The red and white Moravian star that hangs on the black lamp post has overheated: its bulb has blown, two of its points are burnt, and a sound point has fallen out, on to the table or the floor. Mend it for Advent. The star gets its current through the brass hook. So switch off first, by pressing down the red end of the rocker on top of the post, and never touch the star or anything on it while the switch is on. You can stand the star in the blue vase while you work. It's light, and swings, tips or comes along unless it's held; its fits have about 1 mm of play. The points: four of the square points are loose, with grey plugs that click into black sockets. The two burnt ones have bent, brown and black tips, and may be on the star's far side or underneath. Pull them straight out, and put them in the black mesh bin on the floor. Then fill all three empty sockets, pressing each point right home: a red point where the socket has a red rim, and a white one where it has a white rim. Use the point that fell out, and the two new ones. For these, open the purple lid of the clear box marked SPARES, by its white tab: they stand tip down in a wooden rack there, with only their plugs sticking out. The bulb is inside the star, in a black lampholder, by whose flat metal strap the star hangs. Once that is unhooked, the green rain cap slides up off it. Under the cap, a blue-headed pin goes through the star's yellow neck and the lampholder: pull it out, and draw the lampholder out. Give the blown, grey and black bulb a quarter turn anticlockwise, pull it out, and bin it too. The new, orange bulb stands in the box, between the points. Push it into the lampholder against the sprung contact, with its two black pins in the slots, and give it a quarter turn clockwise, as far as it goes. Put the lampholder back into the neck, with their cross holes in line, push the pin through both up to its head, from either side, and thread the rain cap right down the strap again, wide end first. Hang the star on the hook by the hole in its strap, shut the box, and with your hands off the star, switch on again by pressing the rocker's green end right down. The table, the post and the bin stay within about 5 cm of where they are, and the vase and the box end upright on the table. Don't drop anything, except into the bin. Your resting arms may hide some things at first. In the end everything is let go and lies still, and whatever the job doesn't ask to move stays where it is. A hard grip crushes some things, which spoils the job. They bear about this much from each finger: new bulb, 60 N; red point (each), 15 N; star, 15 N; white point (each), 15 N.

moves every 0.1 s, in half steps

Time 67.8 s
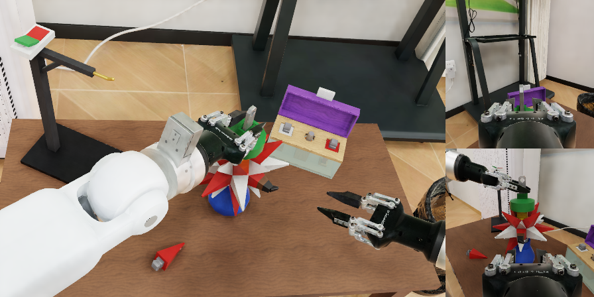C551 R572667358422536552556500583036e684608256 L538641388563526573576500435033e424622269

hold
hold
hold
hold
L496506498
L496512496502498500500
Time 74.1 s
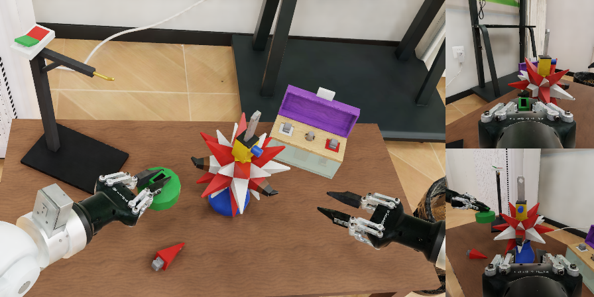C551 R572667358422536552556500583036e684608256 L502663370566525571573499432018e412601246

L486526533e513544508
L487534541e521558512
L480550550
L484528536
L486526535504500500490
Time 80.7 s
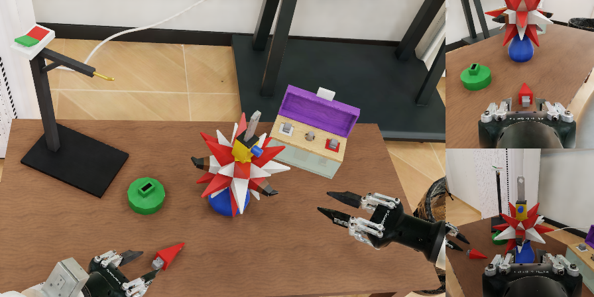C551 R572667358422536552556500583036e684608256 L500697345558554561573500431044e413600240

L512506501498500502500
L512506499
L510502501
L504500502
hold
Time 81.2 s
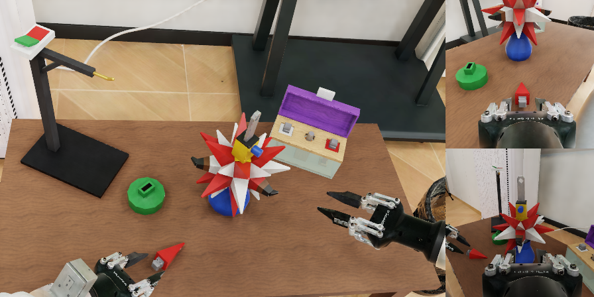C551 R572667358422536552556500583036e684608256 L503699345558555561573499431044e413603240

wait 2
L509508511
L518516518
L518516518
L512514516
L511512513
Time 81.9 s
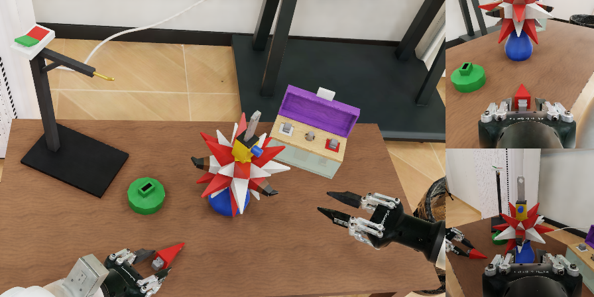C551 R572667358422536552556500583036e684608256 L506702348557555561573500432044e415609241

L511510511
L507508509
L505508507
L507508509
L509508509
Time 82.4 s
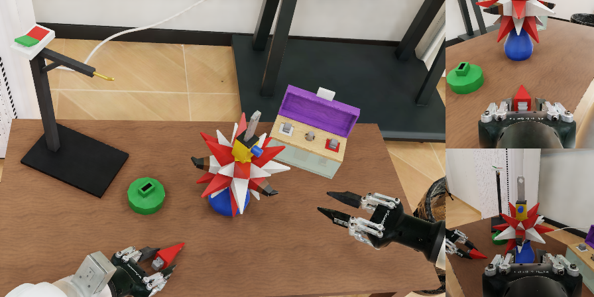C551 R572667358422536552556500583036e684608256 L508704350557555561573499432044e417613243

L505506507
L502504502
hold
L500500500500500502495
L500500500500500502495
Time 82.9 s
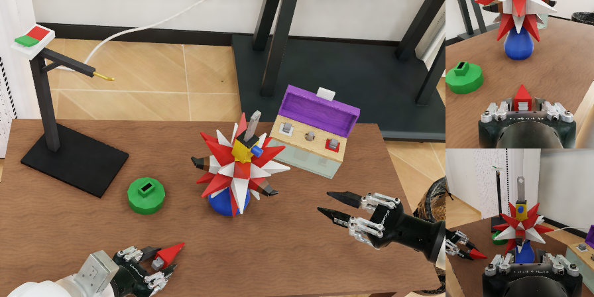C551 R572667358422536552556500583036e684608256 L509705351557555561573500432042e417614243

L502498500500500500492
L500498500500500500492
L500500500500500500492
L500500500500500500492
L500500500500500500492
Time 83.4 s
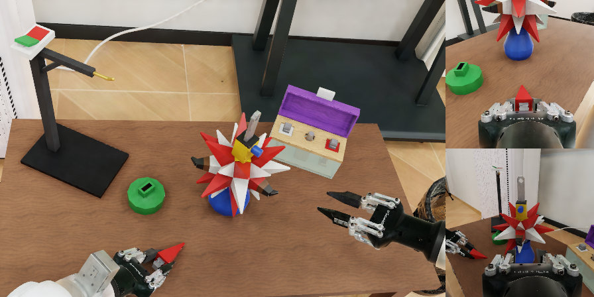C551 R572667358422536552556500583036e684608256 L509705351557555561573500432030e417614243

L500500500500500500492
L500500500500500500492
L500500500500500500495
L500500500500500500495
L500500500500500500506
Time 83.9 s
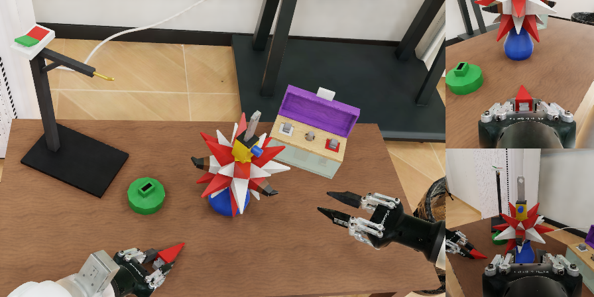C551 R572667358422536552556500583036e684608256 L509705351557555561573500432029e417613243

hold
hold
hold
L504462500500508500500
L506424501500516500500
L507434507502528500500
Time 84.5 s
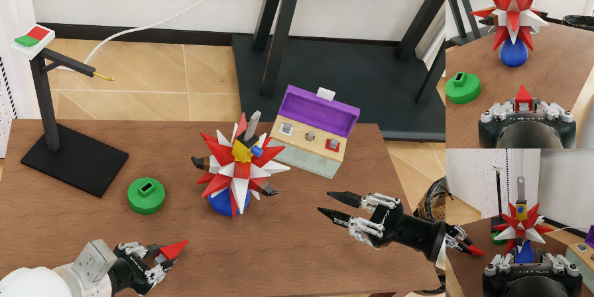C551 R572667358422536552556500583036e684608256 L511697350563556555566499425030e415609244

L511468507502536500500
L505494509502536500500
L505498511502536500500
L505500507502538502500
L505498509502538502500
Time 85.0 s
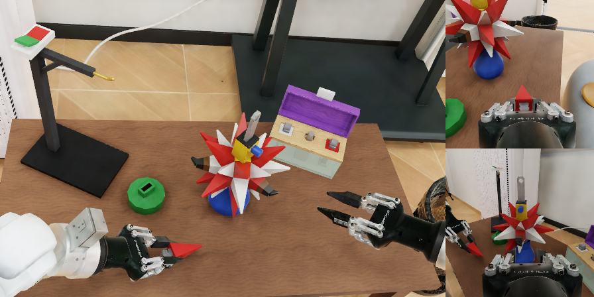C551 R572667358422536552556500583036e684608256 L515694348577555532539499408030e416612251

L505498511502536500500
L507500511500536500500
L507502509500536500500
L507500509502538500500
L507502507502538500500
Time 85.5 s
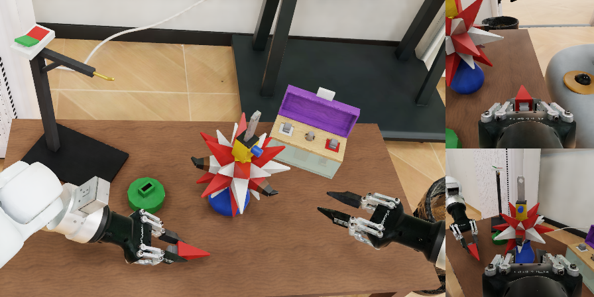C551 R572667358422536552556500583036e684608256 L519694347584555500501499400030e422620266

L507500509500536500500e537532567
L507500509500536502500e540526571
L509498511502536500500
L509508511502538500500
L509520507500538500500
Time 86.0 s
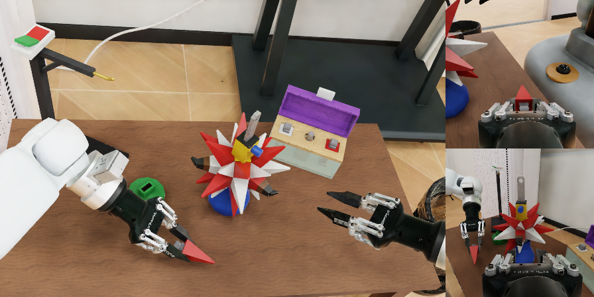C551 R572667358422536552556500583036e684608256 L522695345579555471466500406030e432625283

L505530507500522500500e531492564
L499534508e508482535
L490536499
L496526500
L502518500
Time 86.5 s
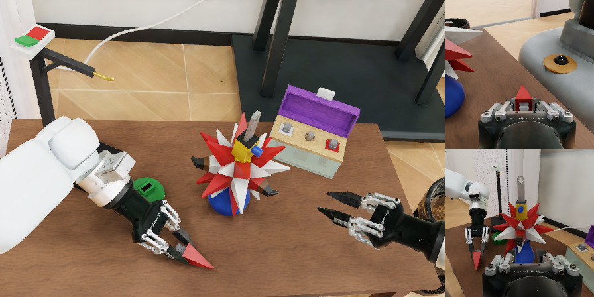C551 R572667358422536552556500583036e684608256 L523701346577555467460500408030e436624291

L500514500e498482516
L500516498e498478520
L494518499
L496518500
L500514500
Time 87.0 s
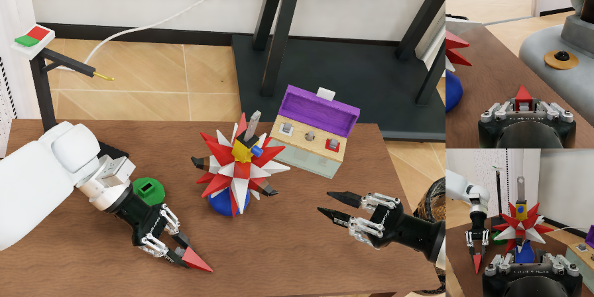C551 R572667358422536552556500583036e684608256 L523704346577555467460500408030e436622294

L500508500e501492510
L500506498e499490508
L496504500
L496502500
L496502500
L498502500
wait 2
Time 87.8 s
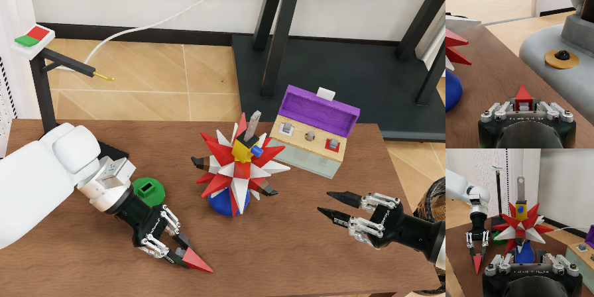C551 R572667358422536552556500583036e684608256 L523705346577555467460500408030e436621295

L498502500500500502515
L498502500500500502515
L500500500500500500511
L504498500
L504498500
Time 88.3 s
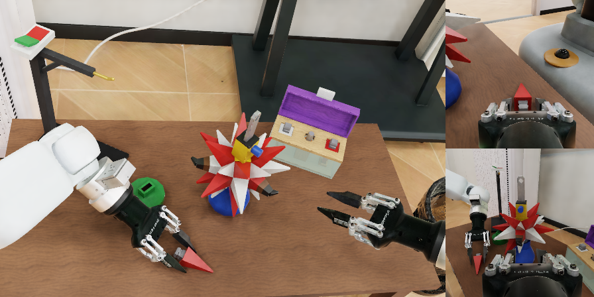C551 R572667358422536552556500583036e684608256 L522705346576556467460500408043e435620294

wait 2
L481462508500494498500
L460426515500488496500
L466422514503478492500
L494436501505468489500
L510448483503466488500
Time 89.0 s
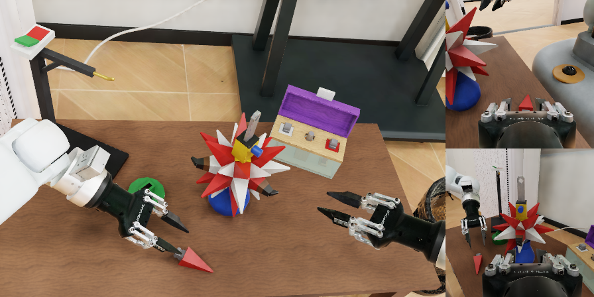C551 R572667358422536552556500583036e684608256 L517690349585551484479503402043e425614283

L511450477501468488500e449464418
L514446482502468486500
L510450481501466488500
L510450485501466488500
L509446491501468488500
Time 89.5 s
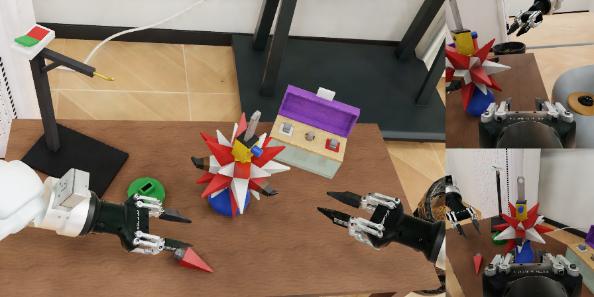C551 R572667358422536552556500583036e684608256 L518677349590541514512506401043e415604264

L508448497501468488500
L508448501503466488500
L509450505501466488500
L509448507502468486500
L508448515503468488500
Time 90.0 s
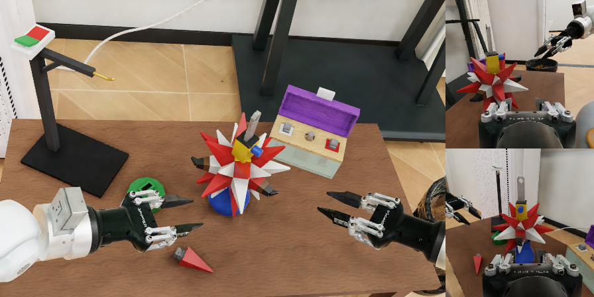C551 R572667358422536552556500583036e684608256 L518663353585531543543506410043e411596252

L506448519501466488500
L508446521502466486495
L508450521501466488495
L510448521503466488494
L510448519503468488500
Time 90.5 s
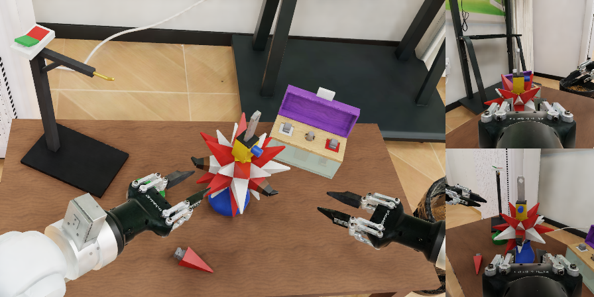C551 R572667358422536552556500583036e684608256 L517651361571522567569503427038e410592248

L509468507501482492500
L508490497
hold
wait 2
L518490520
L535476542500502500500
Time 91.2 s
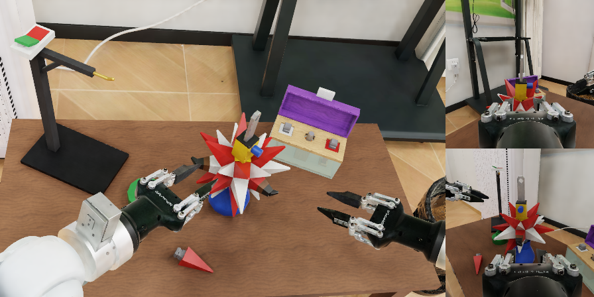C551 R572667358422536552556500583036e684608256 L520647364566521572574500433037e411595250

L546460554
L544464555
L544466555
L540470551502502498500
L535480544
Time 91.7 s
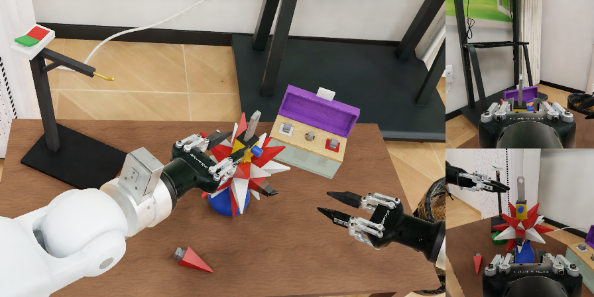C551 R572667358422536552556500583036e684608256 L531640376567519571573500432037e414605260

L528492539
L522496533
L513496524
L512498520
L510500517
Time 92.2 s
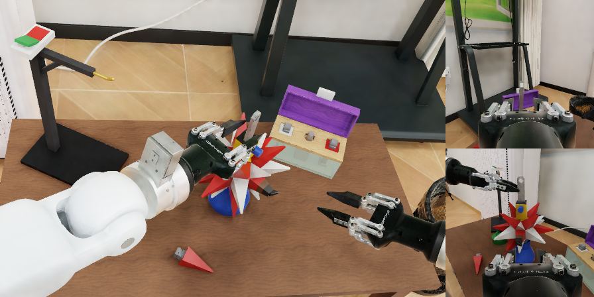C551 R572667358422536552556500583036e684608256 L536640381567519571573500431037e417610267

L510500517
L508502515e511518507
L509502513e511518507
L509504511
L507504511
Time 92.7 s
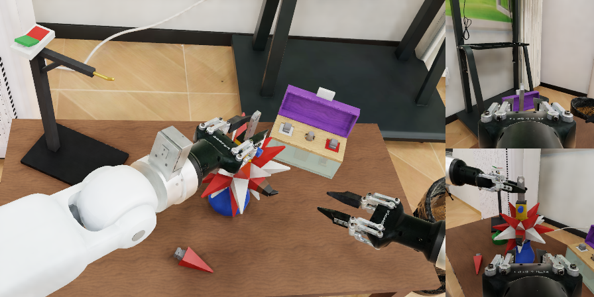C551 R572667358422536552556500583036e684608256 L539640385567519571573500431037e420614269

L503502508
L500500504
L498498502500500502463
L498498502500500502463
L500496502502500500475
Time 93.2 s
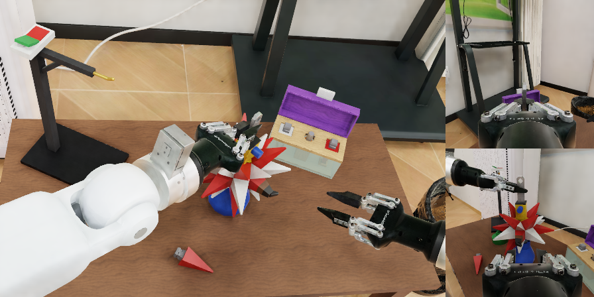C551 R572667358422536552556500583036e684608256 L539641385567520571573500432007e420614270

L500496502502500500494
L500498500500500500494
L500498500500500500494
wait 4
L503480508498500500494
L508464515496502502494
L504462517498506502494
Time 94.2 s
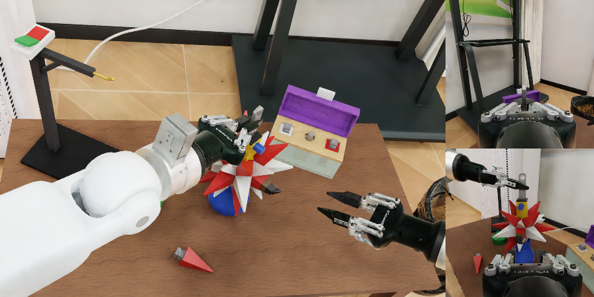C551 R572667358422536552556500583036e684608256 L539639387567522571573499431007e420614272

L494472513498508500494
L488492513498512500494
L488498513500518500494
L493498511502520500494
L495498507502520502494
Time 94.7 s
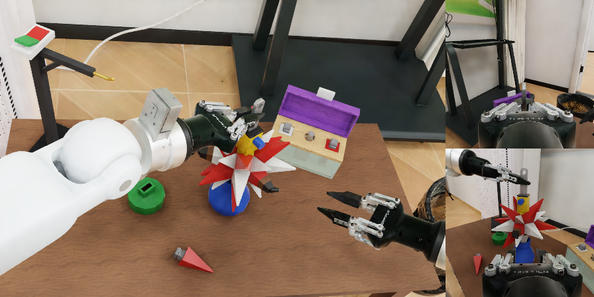C551 R572667358422536552556500583036e684608256 L540636387578523558560498420007e419611274

L500506502500516500494
L502516500500512500494
L502524498500508500494
L502520498
L502516498
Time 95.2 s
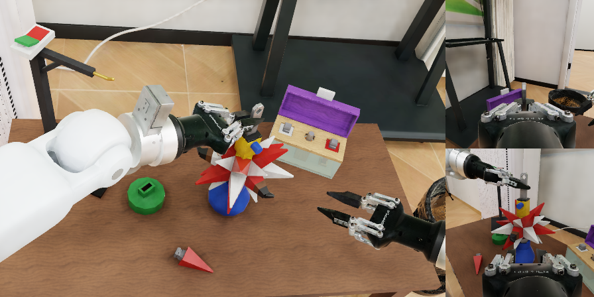C551 R572667358422536552556500583036e684608256 L541639387582523552553498415007e420611276

L502514496
L500506500
hold
L502508500
L502514498
L502518498
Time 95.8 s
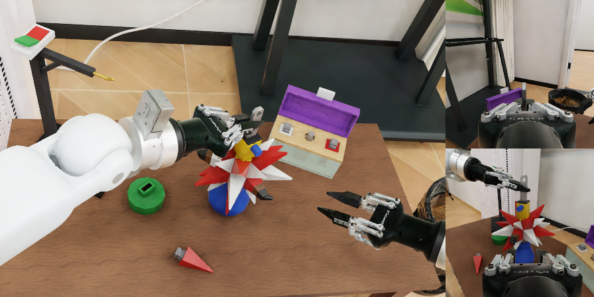C551 R572667358422536552556500583036e684608256 L541641387583523552553499415007e420611276

L500516498
L500514498
L500514498
L500514498
L500512496
L500512496
L500512496
L500512496
L498512496
R475490489497496494508 L498512496
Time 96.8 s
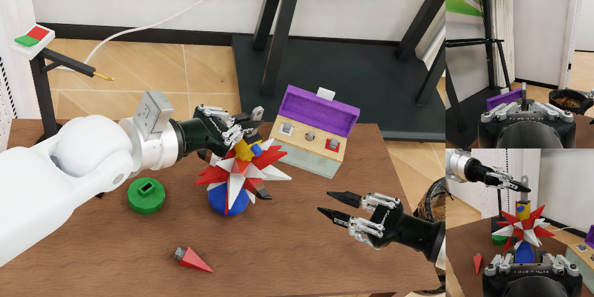C551 R571667358423537551556500583037e684608257 L541641387583522552553499416007e421612276

R448480478493492487508 L500512496
R431466470494490485506 L500512496
R452474480497492490500 L498512496
R448486480497492492500 L498512496
R441502475492492485500 L500512496
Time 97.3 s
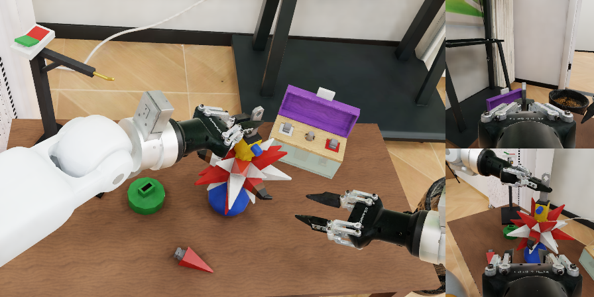C551 R560665352426551544551499586044e683612263 L541641387583522552553499416007e421612276

R425498469492492485500 L500512496
R450488484499494494500 L498512496
R457510485498494496500e485524539 L498512496
R460540483495494489500e479530546 L500512496
R448552476491492487500 L500512496
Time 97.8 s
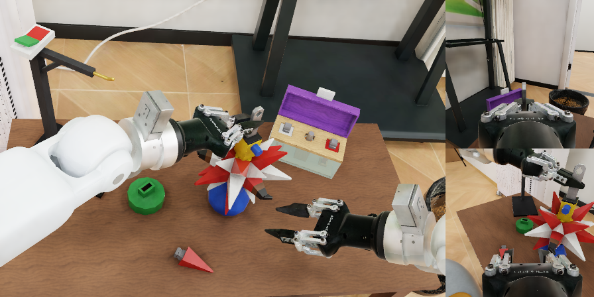C551 R549668347429559538546499589044e678622272 L541641387583522552553499416007e421612276

R463530486495496493500 L498512496
R469534490496498496500e484516536 L498512496
R469554488497496492500e481516542 L498512496
R462566479495494489500 L500512496
R475542487495496493500 L500512496
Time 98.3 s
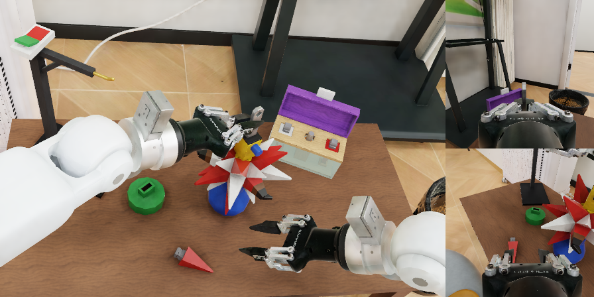C551 R540680343432566533543498590044e671630280 L541641387583522552553499416007e421612276

R473542489495496493500e485504543 L498512496
R471556493497496492500e483500560 L498512496
R465564486495496491500 L498512496
R477544489497496494500 L498512496
R478534495e483502538 L498512496
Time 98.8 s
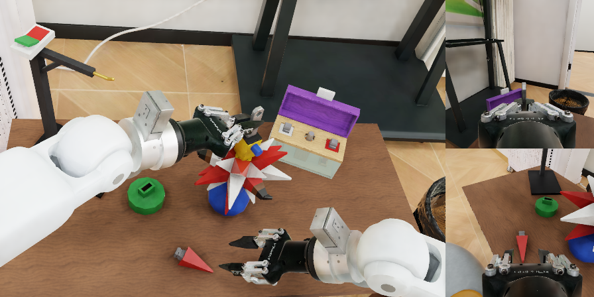C551 R533692340435570529540500592044e665633290 L541641387583522552553499415007e421612276

R479532504498500496500e483500540 L500512496
R479532504 L500512496
R481524504 L498512496
R487522505e491494529 L498512496
R489516505e494486536 L498512496
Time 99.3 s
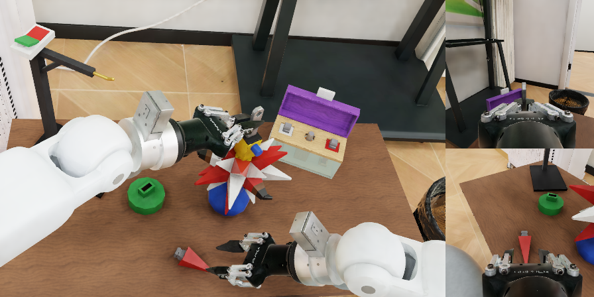C551 R528697341436571528541500591044e662634296 L541641387583522552553499415007e421612276

R494516503500498496500 L498512496
R494516503 L498512496
R492514503 L500512496
R494514503e495486530 L500512496
R496508504e500476536 L498512496
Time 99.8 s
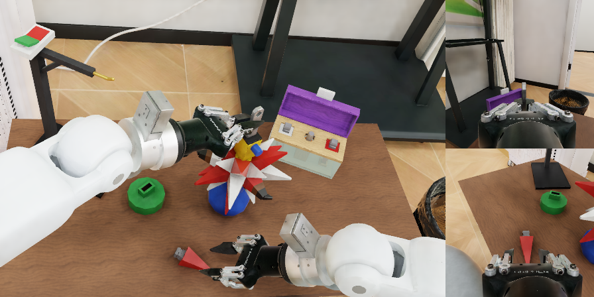C551 R526701341436572527540500592044e660633302 L541641387583522552553499415007e421612276

R502506504 L498512496
R504504502 L498512496
R504502502 L500512496
R504502502 L500512496
R504502502 L498512496
L498512496
L498512496
L500512496
L500512496
R487510507500496500500 L498512496
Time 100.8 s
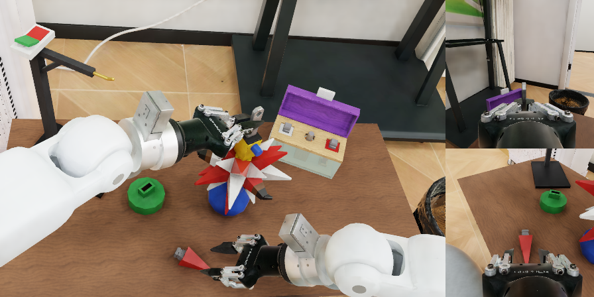C551 R526701342437572527539500592044e660631305 L541641387583522552553499416007e421612276

R477520509 L498512496
R477520509500496500500 L500512496
R479516504e482490536 L500512496
R483514506e485484539 L498512496
R487512505502496500500 L498512496
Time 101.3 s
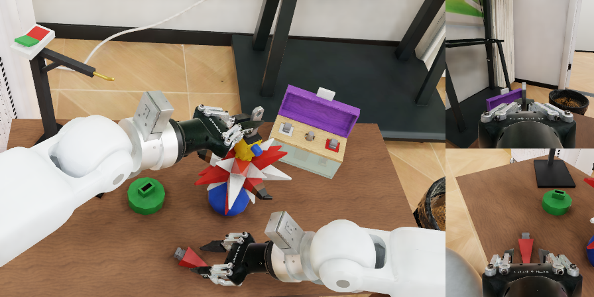C551 R522706344436572526537500593044e655630311 L541641387583522552553499415007e421612276

R490510501 L498512496
R490510503 L500512496
R486510502e485490526 L500512496
R486510502e484486530 L498512496
R492508501 L498512496
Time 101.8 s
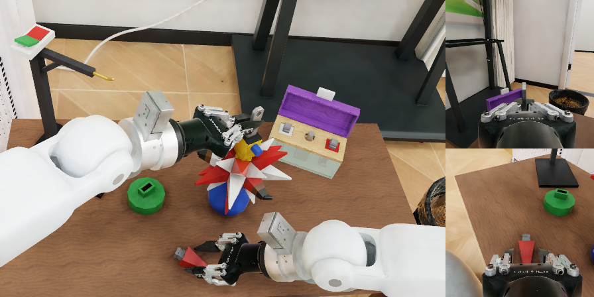C551 R519708345436572526537500593044e653629315 L541641387583522552553499415007e421612276

R496504500 L498512496
L500512496
R496498500500500500495 L500512496
R496498498500500500495 L498512496
R496498498500498500492 L498512496
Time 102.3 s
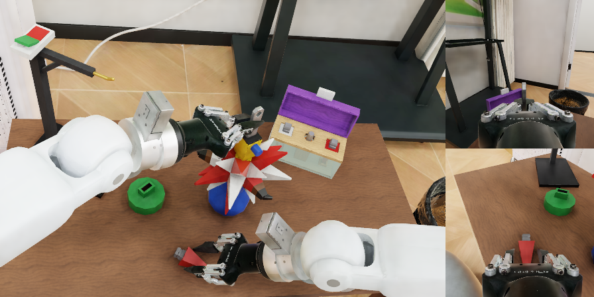C551 R519709345436572526536499593040e653629315 L541641387583522552553499415007e421612276

R498500498498498500492 L498512496
R500500500500500500492 L500512496
R500500500500500500492 L500512496
R498500498500500500492 L498512496
R498500498500500500492 L498512496
